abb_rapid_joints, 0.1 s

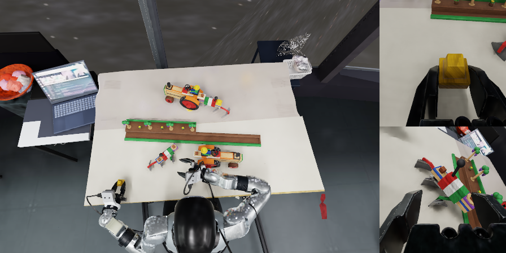R joints -52 -53 62 -39 27 23 3, 238 60 130, 35 88 -32, 83 -13 54, 60. L joints 20 20 60 -14 -18 27 -64, 177 355 67, 92 -10 -37, -8 -100 5, 30. Camera 77 4 1031, 37 1 -93, -3 -100 -2
T_ROB_R: MoveAbsJ [-51.9,-53.0,61.9,-39.1,26.8,23.4,2.6], vmax, fine, tool0;
T_ROB_R: g_MoveTo 59.7;
T_ROB_L: MoveAbsJ [20.1,20.5,60.3,-14.0,-18.0,26.7,-64.5], vmax, fine, tool0;
T_ROB_L: g_MoveTo 30.4;

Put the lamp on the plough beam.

T_ROB_R: g_MoveTo 60.0;
T_ROB_L: MoveAbsJ [18.5,22.9,57.7,-18.8,-20.4,30.7,-66.0], vmax, fine, tool0;
T_ROB_L: g_MoveTo 17.4;
